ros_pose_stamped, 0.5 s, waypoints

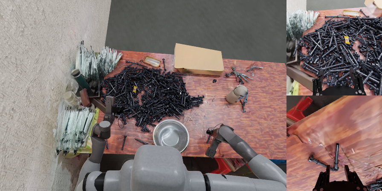R 304 -400 46, 23 -10 -97, 46 89 2, 38. L 469 226 128, 80 -15 -58, -16 -99 3, 70. Camera -3 33 1217, 45 2 -89, 2 -100 -1
right_pose: {position: {x: 0.3036, y: -0.4002, z: 0.0457}, orientation: {x: 0.234, y: 0.964, z: -0.022, w: 0.125}}
right_gripper: {position: 0.0381}
left_pose: {position: {x: 0.4689, y: 0.2256, z: 0.1280}, orientation: {x: 0.886, y: -0.065, z: 0.456, w: 0.050}}
left_gripper: {position: 0.0702}

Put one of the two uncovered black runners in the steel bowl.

right_pose: {position: {x: 0.3047, y: -0.4014, z: 0.0388}, orientation: {x: 0.236, y: 0.963, z: -0.032, w: 0.126}}
right_gripper: {position: 0.0383}
